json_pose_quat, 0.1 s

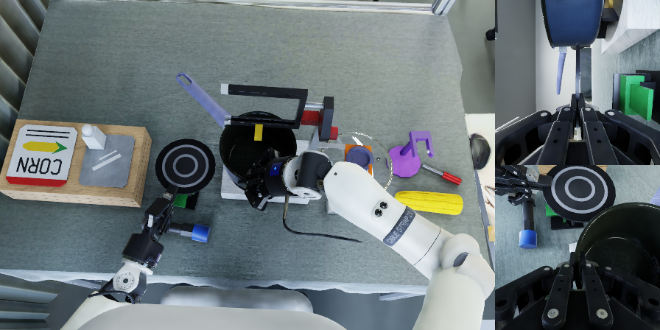R 406 -21 144, 19 57 -80, 97 -25 5, 9. L 386 137 117, 94 -33 -3, -3 1 -100, 5. Camera 122 -36 988, 36 1 -93, 4 -100 0
{"right": {"position": [0.406, -0.021, 0.144], "rotation": [0.176, -0.743, -0.588, -0.266], "gripper": 0.009}, "left": {"position": [0.386, 0.137, 0.117], "rotation": [0.404, -0.417, 0.586, -0.566], "gripper": 0.005}}

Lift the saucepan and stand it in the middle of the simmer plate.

{"right": {"position": [0.406, -0.020, 0.144], "rotation": [0.176, -0.743, -0.589, -0.265], "gripper": 0.000}, "left": {"position": [0.388, 0.136, 0.120], "rotation": [0.407, -0.415, 0.583, -0.568], "gripper": 0.000}}
